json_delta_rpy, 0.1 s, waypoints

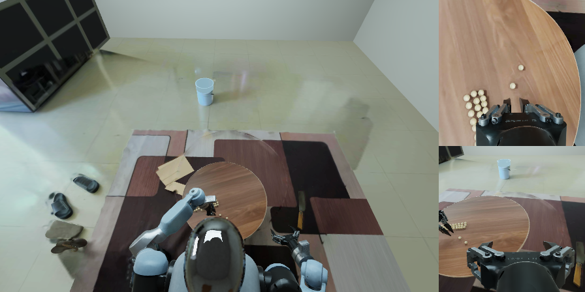R 291 -331 248, 77 22 -60, 26 -97 -3, 104. L 414 37 40, 2 -35 -94, -100 -7 0, 20. Camera -43 -9 1356, 62 3 -78, 6 -100 1

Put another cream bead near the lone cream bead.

{"left": {"position": {"x": 7.6, "y": 38.2, "z": -0.9}, "rotation": {"roll": 0.1, "pitch": -0.2, "yaw": 0.8}, "grip": 0.20}}
